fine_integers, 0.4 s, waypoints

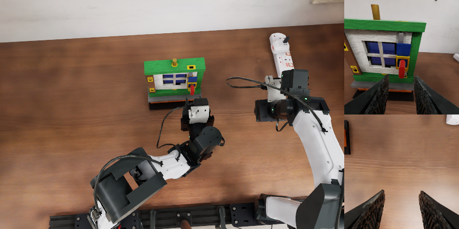R 316 -287 142, 35 1 -94, 1 -100 -1, 53. L 358 -54 161, 99 2 -14, 2 -100 1, 38. Camera 27 34 909, 36 -2 -93, -6 -100 -1
31596,-28702,14238,-30832,-205,-5585,5299,35796,-5382,16108,-23632,-438,-20613,3792

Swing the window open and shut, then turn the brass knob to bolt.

31598,-28695,14228,-30828,-220,-5588,5366,36181,-5516,15715,-23724,-189,-20489,3816
